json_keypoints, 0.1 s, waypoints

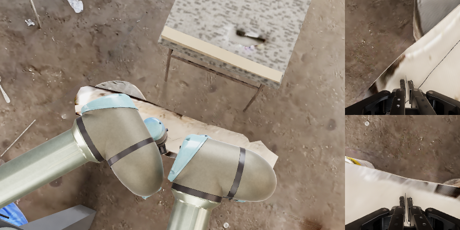R 472 -91 412, -2 4 -100, -31 95 4, 6. L 465 51 410, 0 -7 -100, 78 63 -4, 7. Camera 362 -41 1922, 14 6 -99, 37 -93 0
{"right": {"points": [474.1, -95.3, 532.2, 476.1, -103.6, 411.8, 468.0, -78.5, 412.8]}, "left": {"points": [465.6, 59.4, 530.0, 475.9, 60.0, 409.6, 454.8, 42.8, 410.8]}}

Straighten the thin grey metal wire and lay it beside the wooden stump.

{"right": {"points": [474.3, -95.3, 528.4, 476.5, -103.9, 408.0, 468.4, -78.1, 409.0]}, "left": {"points": [465.2, 58.0, 526.7, 475.1, 59.7, 406.4, 454.1, 42.7, 407.5]}}
